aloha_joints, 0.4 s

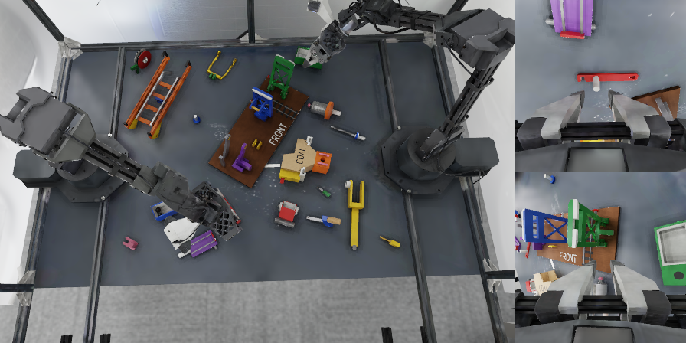R joints -62 13 23 50 56 -55, 273 -162 109, -21 64 -74, 75 -38 -54, 20. L joints -26 16 19 21 50 107, -139 74 60, 15 -21 -97, 83 56 1, 34. Camera -319 -13 968, 30 1 -95, -2 -100 -1
[-0.459, 0.272, 0.339, 0.362, 0.866, 1.870, 0.55, -1.090, 0.221, 0.400, 0.879, 0.973, -0.953, 0.31]

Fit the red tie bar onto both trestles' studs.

[-0.450, 0.303, 0.346, 0.368, 0.820, 1.854, 0.55, -1.090, 0.221, 0.400, 0.879, 0.973, -0.953, 0.31]
